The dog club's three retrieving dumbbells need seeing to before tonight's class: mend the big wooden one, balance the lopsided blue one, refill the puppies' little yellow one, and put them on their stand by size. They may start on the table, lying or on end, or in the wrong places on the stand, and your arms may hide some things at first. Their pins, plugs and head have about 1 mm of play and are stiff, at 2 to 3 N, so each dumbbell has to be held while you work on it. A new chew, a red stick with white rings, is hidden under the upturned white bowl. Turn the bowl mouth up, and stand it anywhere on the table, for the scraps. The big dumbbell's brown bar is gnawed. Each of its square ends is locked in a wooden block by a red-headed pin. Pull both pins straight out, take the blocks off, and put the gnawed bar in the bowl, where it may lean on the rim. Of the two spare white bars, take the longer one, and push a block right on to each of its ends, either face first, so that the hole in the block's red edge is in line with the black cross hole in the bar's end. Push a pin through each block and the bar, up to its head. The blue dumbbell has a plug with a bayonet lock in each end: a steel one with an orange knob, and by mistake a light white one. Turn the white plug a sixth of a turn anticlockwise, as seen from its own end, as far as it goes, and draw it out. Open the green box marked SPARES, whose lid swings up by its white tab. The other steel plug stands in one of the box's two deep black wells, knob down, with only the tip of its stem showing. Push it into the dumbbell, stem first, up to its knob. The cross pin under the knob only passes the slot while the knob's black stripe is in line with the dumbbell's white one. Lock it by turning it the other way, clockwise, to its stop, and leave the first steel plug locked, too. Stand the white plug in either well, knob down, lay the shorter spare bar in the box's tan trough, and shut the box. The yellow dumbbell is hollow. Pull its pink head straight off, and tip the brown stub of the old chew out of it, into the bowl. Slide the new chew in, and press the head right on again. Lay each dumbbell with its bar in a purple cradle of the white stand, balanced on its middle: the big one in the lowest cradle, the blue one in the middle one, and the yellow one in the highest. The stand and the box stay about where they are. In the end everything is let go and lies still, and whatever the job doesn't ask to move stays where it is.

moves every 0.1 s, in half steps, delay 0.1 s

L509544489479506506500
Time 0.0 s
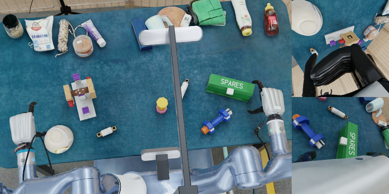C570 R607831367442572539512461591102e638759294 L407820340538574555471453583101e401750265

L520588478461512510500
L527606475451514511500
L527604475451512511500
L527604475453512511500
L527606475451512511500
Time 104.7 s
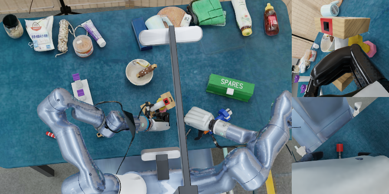C570 R546860337473590465418498557073e617762331 L513847362490542590558576471023e439752332

R488504483494502497500
hold
hold
R504500504
R504500504
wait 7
R500500500500500500460
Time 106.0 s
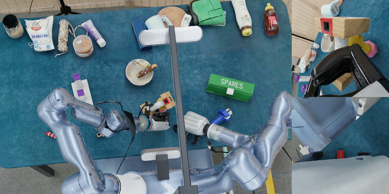C570 R544860335474589463418500558073e616763331 L513847362489542590557577471023e439752332

R500500500500500500460
R500500500500500500479
hold
hold
hold
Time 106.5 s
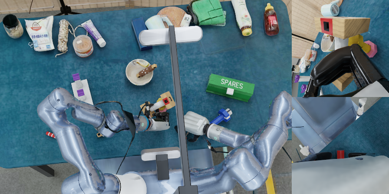C570 R544860335474589463418500558034e616764331 L513847362489542590557577471023e439752332

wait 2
R498512498
R496522496500498500500
R493524493
R495518493
R497514494
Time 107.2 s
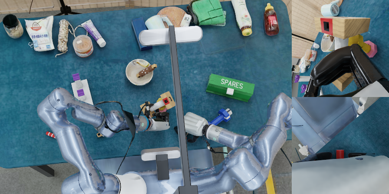C570 R544864335474589463418500558034e616767331 L513847362489542590557577471023e439752332

R496514496
R496514496
R497516494500498502500
R497514494
R498508496
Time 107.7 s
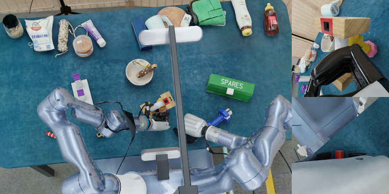C570 R543867334473589463418499557034e615770330 L513847362489542590557577471023e439752332

R498504496
R498502496
R498502496
R498502496
R498502496
R498500496
R500500496
R500502496
R500502496
hold
R500500496
R500500496
R500500496498500500469
R500500498498500500469
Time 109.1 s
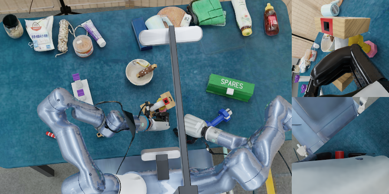C570 R543868334473589463418499557016e615771330 L513847362489542590557577471023e439752332

R500500498500498498490
R500502498500498498490
R500500498500500500490
hold
hold
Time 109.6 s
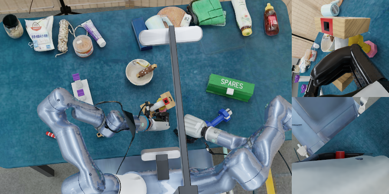C570 R543868334474589462418500557015e615768330 L513847362489542590557577471023e439752332

R500480500
R500458502498500502490 L498498500
R504428515493504513490
R509406527489508525490
R516394542486512535490
R519390546484514540490
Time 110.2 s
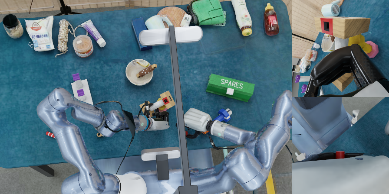C570 R543849337455577455423491563015e618759330 L513846363489542590557577471023e439752332

R511398549486514541490
R495406546484514540490
R456422540484514539490
R424432536486514539490
R399436527481514542490
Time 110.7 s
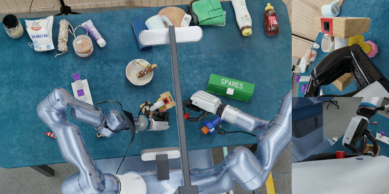C570 R537826348425547453439477576015e619755330 L513846363489542590557577471023e439752332

R393440525481514542490
R407456522484510537490
R425470522484508533490
R461496522492506519490
R486514517497502508490
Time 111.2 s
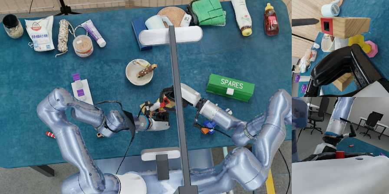C570 R518817354412517457453472584015e614765333 L513846363489542590557577471023e439752332

R499514510
R500504504
hold
hold
hold
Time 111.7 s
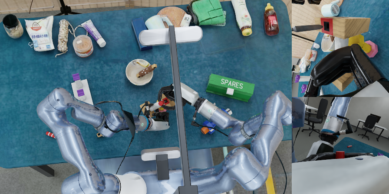C570 R518819356411516457454473584015e612769333 L513846363489542590557577471023e439752332

hold
R502504500504500500490
R504508502
R508516505
R507518507
R509526511
R510530515
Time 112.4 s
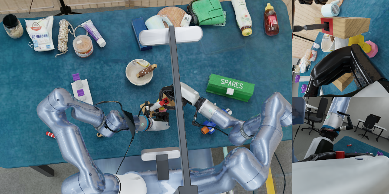C570 R519822357411516457454471584015e611771332 L513846363489542590557577471023e439752332

R513530513
R511526511
R509522511
R505516507
R504512504
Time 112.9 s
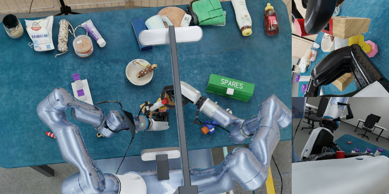C570 R521828360411517457454471584015e610775332 L513846363489542590557577471023e439752332

R506512505
R506516505
R507516507
R505516507
R504510504
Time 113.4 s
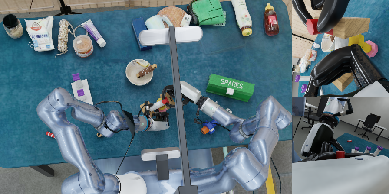C570 R522830362411516457454471584015e609777331 L513846363489542590557577471023e439752332

R504506500
R504506500
R504506500
R504506500
R504506500
R504506500
R502506502
R502504502
R502504500
R502504500
R502504500
R502504500
R502504500
R500502500500500500524
R500500500500500500524
R500500502500500500514
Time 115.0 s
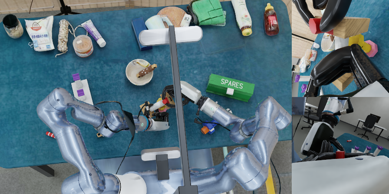C570 R522831362411517457454471584026e609777331 L513846363489542590557577471023e439752332

R498494500500500502505
R498494500
R498494500
R521482508
R546470517502498500500
R537476514
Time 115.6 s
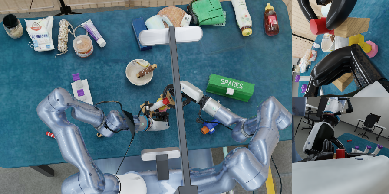C570 R527829363411516457454472584028e610776331 L513846363489542590557577471023e439751332

R512488505
R496494498 L496496500
R496494498 L492492499502500502490
R496494498 L470470501507498511490
R496494498 L450450501510496519490
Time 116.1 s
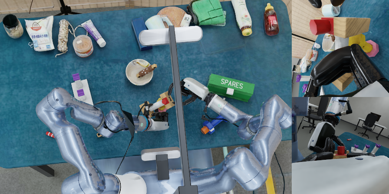C570 R529828364411518457454471584028e612773331 L510843362488540591555579472023e438747331

R496494498 L425446502512496523490
R496494498 L409450502511496525490
R498494500 L393472503510496523490
R498496500 L387488502510498521490
L378500497508496521490
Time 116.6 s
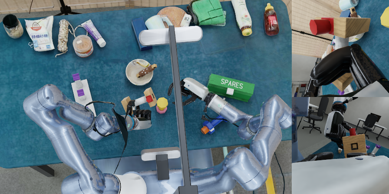C570 R529828364412517457453471584028e612773331 L488834362480528594539590481023e433733325

L380502497508496519490
L380502497508496519490
L380502497508496519490
L384508496510496519490
L386514496510496521490
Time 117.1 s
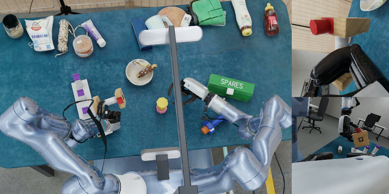C570 R529828364412517457453471584028e612773331 L459834361475517595524597489023e421732315

L396538497510496523490
L408558498511496525490
L432566493508496521490
L450560493506496517490e477582488
L474534497505498511490e485550488
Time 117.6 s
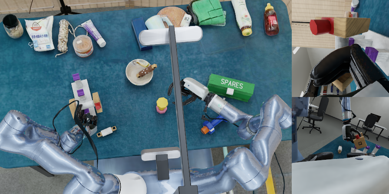C570 R529828364411517457453471583028e612773331 L438846361471503596504600498023e413743310

L488512497
hold
hold
hold
L500510502500500498490
L502520502
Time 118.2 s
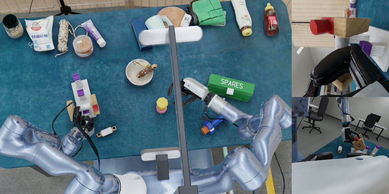C570 R529828364412517457453471583028e612773331 L437848361470502595503600499023e412749309

L504516500
L504514498
L502514500
L500516500498500498490
L500514500
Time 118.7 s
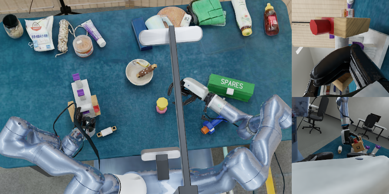C570 R529828364412517457453471583028e612773331 L437852361470502595504600499023e412752309

L502514498
L504516498
L504514498
L504506498
hold
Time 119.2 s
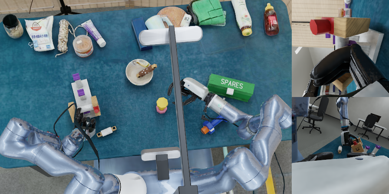C570 R529828364412517457453471583028e612773331 L437855361470503595504600499023e412754309

L502502498
hold
hold
L502502498
L502502498
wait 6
R500500500500500500513 L502502498500500500521
R500500500500500500513 L502502498500500500521
R500500500500500500508 L502502498500500498516
L498500500500500500505
